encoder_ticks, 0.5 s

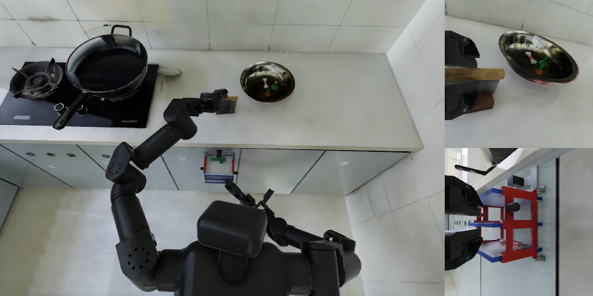R joints -17 -41 72 -97 -123 -16 29, 395 15 -185, 70 71 0, 1 0 -100, 20. L joints -80 31 -69 -84 4 32 -42, 701 32 83, 63 -49 -60, -70 -4 -71, 20. Camera -13 26 961, 47 1 -88, 3 -100 0
1860,1585,2868,941,645,1865,2376,20,1135,2398,1264,1088,2095,2410,1574,20

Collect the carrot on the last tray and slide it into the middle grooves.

1926,1510,2869,880,658,1844,2421,33,1138,2401,1266,1086,2098,2410,1577,6
